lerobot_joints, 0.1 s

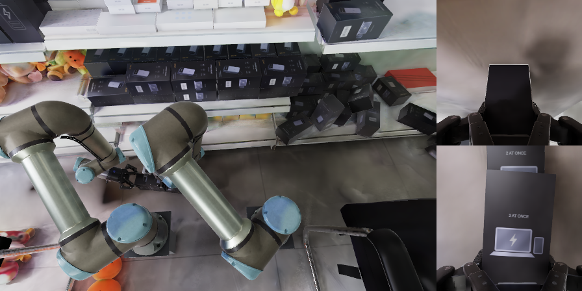R joints 132 -31 109 -168 -90 139, 309 231 75, 0 0 -100, 99 -11 0, 75. L joints 121 -23 108 -133 -131 145, 327 381 67, -10 -82 -56, 99 -11 0, 57. Camera -156 -36 1267, 49 -2 -87, -5 -100 -1
{"right_j1.pos": 132.5, "right_j2.pos": -30.9, "right_j3.pos": 109.2, "right_j4.pos": -168.4, "right_j5.pos": -90.1, "right_j6.pos": 139.1, "right_grip.pos": 85, "left_j1.pos": 121.5, "left_j2.pos": -22.9, "left_j3.pos": 108.2, "left_j4.pos": -133.3, "left_j5.pos": -130.6, "left_j6.pos": 144.8, "left_grip.pos": 65}

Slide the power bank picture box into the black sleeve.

{"right_j1.pos": 132.5, "right_j2.pos": -30.9, "right_j3.pos": 109.2, "right_j4.pos": -168.4, "right_j5.pos": -90.1, "right_j6.pos": 139.1, "right_grip.pos": 84, "left_j1.pos": 120.0, "left_j2.pos": -23.0, "left_j3.pos": 110.1, "left_j4.pos": -136.2, "left_j5.pos": -131.6, "left_j6.pos": 143.4, "left_grip.pos": 52}
